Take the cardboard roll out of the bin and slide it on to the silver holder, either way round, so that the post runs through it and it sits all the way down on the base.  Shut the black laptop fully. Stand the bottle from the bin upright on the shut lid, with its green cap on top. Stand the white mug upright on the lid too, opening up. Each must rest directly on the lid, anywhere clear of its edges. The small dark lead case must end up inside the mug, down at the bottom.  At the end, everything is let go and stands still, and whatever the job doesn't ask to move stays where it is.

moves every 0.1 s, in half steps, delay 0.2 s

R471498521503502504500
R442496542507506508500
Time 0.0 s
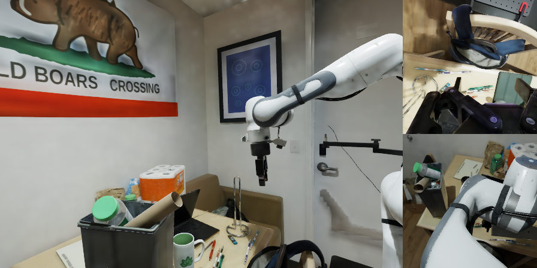C503 R561562444506599490458493409088e639467367

R398492573511510513495
R365490594513514518495
R342488607515516519493
R333490616515518519500
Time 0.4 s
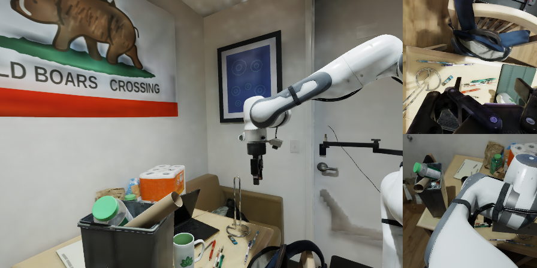C503 R554562449501600495457496410085e635467370

R330492618515518519494
R329492620515518519500
R329494620515518519494
R329494620514518521500
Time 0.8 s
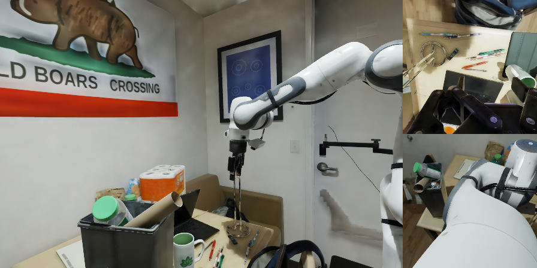C503 R532560465490599504451499413078e622467379

R327496619514518521492
R326498621516518522500
R326504621516518522490
R326510621516516522494
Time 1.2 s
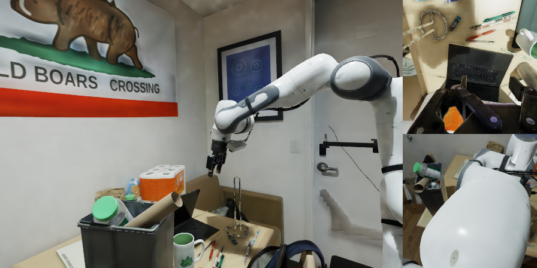C503 R513560479481597513445500417072e609471388

R327530619516516522487
R328544618516516522492
R332570609514516521484
R336586602512514520490
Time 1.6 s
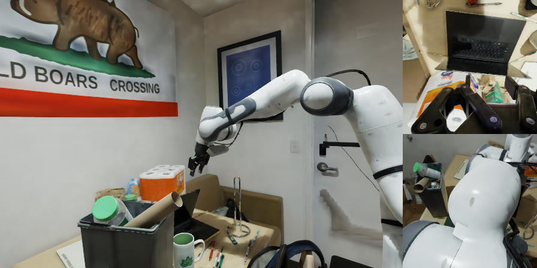C503 R488562496472593525438502422057e591483399

R358606590510510516488
R377620580509508514500
R404618567505506512500
R425612558504504509500
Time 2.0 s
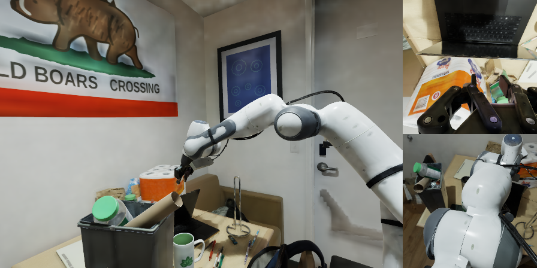C503 R469577508467589531433502426042e577500408

R446590546503504508500
R460572538503502508500
R485546515501502507500
R506526492501502507500
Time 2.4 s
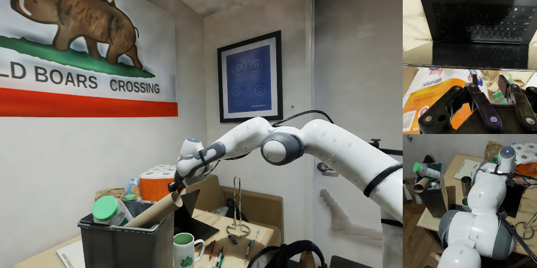C503 R460596514467588533432502427040e569517414

R535516464498502504500
R562516438493502501500
R586536414486502493500
R598552400482502486500
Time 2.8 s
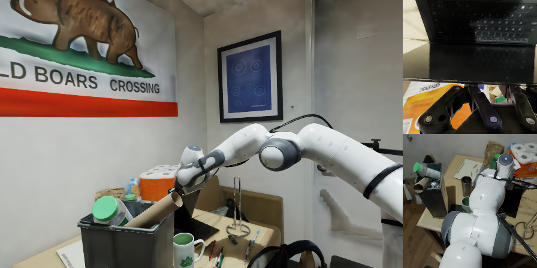C503 R460603515465586536432502427040e568520415

R598570400480500483500
R593582404480500483500
R583592415480500483500
R573598425482500484500
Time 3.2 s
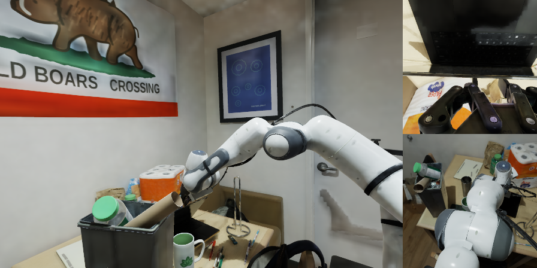C503 R471612505470591530431502427040e570512412

R559598438481500485500
R546596452482500486500
R530590464485500490500
R520584474487500491500
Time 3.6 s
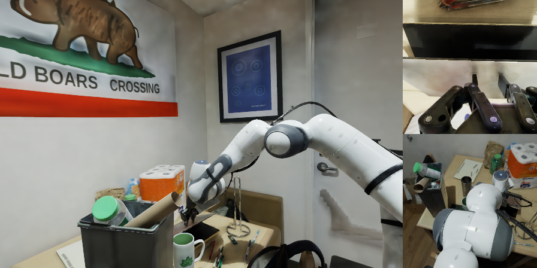C503 R481627496479595523431502427040e570511411

R511568483489498492500
R502554492489498494500
R496542498490500497500
R492538503492500498500
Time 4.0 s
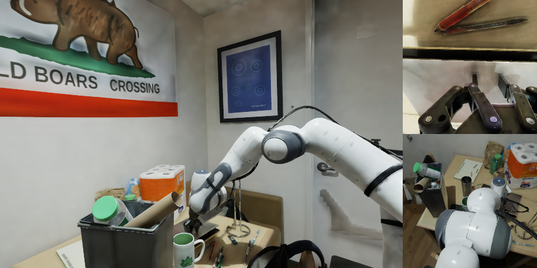C503 R485640491484597518431502427040e568515412

R491526504494500499500
R491516504494500499500
R492518503
R492518503
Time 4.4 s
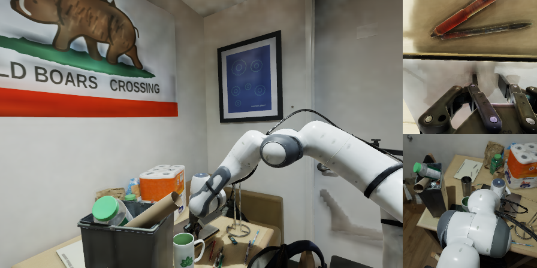C503 R485643491485598517431502427040e567518413

R495518502
R495516502
R495516502
R496516500
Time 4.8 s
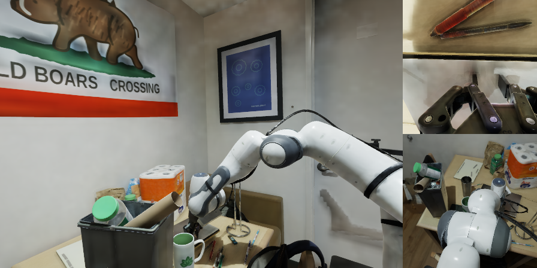C503 R485643491486598516431502428040e567519413

R497516501
R498516499
R498516499
R499516497
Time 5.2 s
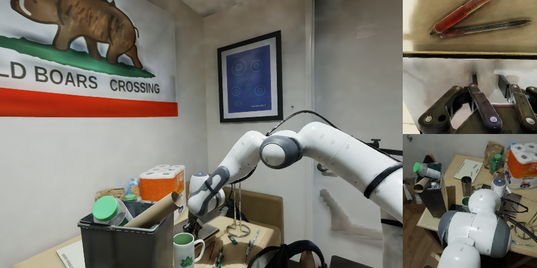C503 R484643491486598515431501428040e567519414

R499516497
R501482498497496501500
R501446498498492499500
R515422497503464490500
R527396496508438484500
R541406495513416475500
R557428489515404472500
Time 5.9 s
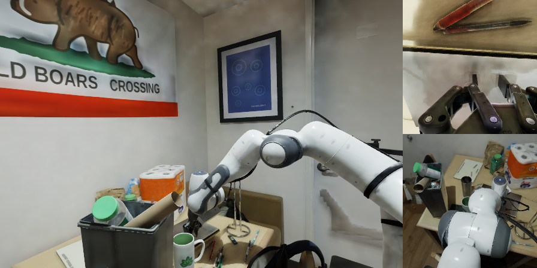C503 R484640492486598515437503422040e568518414

R567452483515398467500
R572468479515396467500
R575472478518394466500
R576468479517392468500
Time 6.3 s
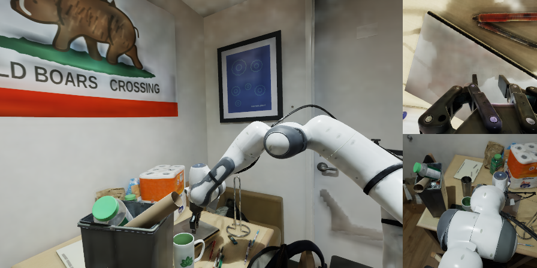C503 R489633493492598518481516403040e571512414

R579464478518392471500
R585462477518392471500
R606460474518392471500
R624458470518392471500
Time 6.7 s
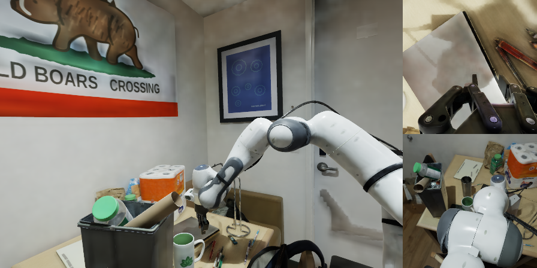C503 R498633493498597524536523410040e575507414

R634456469517392473500
R637454468515392472500
R631452469515392472500
R625450473517392473500
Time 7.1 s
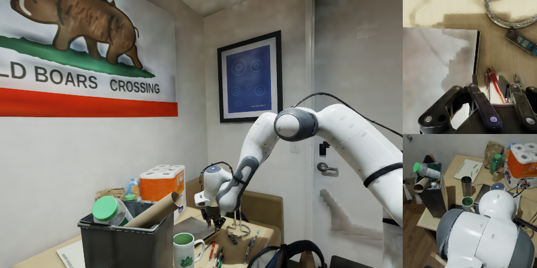C503 R513632493499595532581520444040e582499414

R613466474517394473500
R606484474516396474500
R578524471510424481500
R552556471506450489500
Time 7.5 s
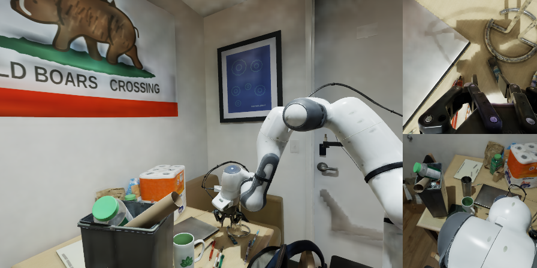C503 R530630494495592538600507496040e590492414

R521546473502472496500
R500528475500484500500
R490506481501492503500
R487490491
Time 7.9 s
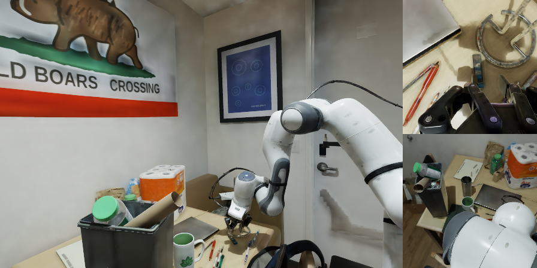C503 R540637492492592539597499522040e590493415

R489484494
R492484494
R495488493
R499490493
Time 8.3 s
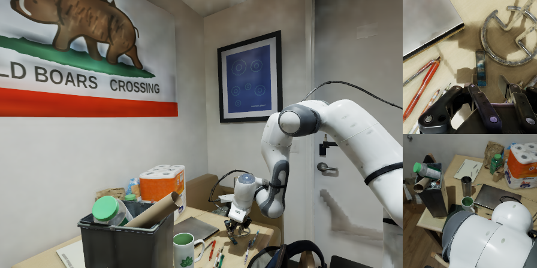C503 R539638491491592539597499525040e588495415

R501492494
R503494495
R503494495
R505494496
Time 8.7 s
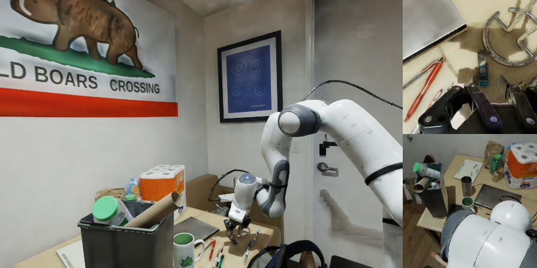C503 R538637491489591540597500525040e587494414

R505496494
R505498494
R505500494
R504500497
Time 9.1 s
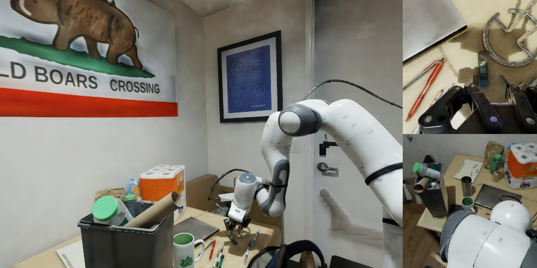C503 R538637491489591540597501525040e588494414

hold
hold
hold
hold
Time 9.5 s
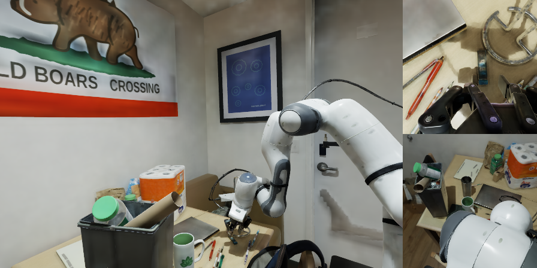C503 R538637490489591540597501525040e587494414

R499522502
R496542503501496498500
R495556502
R489566503500494500500
R484564510
R481560515
R482544518
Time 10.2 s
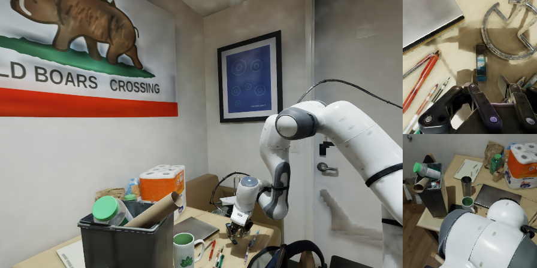C503 R540641489490592539597499526040e584496413

R482532518
R480522517
R483516516
R484514514
